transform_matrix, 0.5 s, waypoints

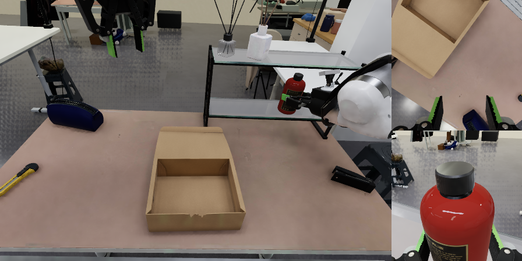R 666 -366 167, 89 40 -23, 41 -91 0, 70. L 382 151 412, 0 -1 -100, -64 77 0, 55. Camera -54 20 554, 78 -3 -62, 0 -100 4
right matrix: 0.211 0.407 0.889 0.666 0.090 -0.913 0.397 -0.366 0.973 -0.004 -0.229 0.167; gripper: 0.070
left matrix: -0.765 -0.643 -0.001 0.382 -0.643 0.765 -0.005 0.151 0.004 -0.004 -1.000 0.412; gripper: 0.055

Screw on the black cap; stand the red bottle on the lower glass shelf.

right matrix: 0.210 0.408 0.889 0.665 0.090 -0.913 0.397 -0.367 0.973 -0.003 -0.229 0.164; gripper: 0.087
left matrix: -0.765 -0.644 -0.001 0.382 -0.644 0.765 -0.005 0.151 0.004 -0.003 -1.000 0.412
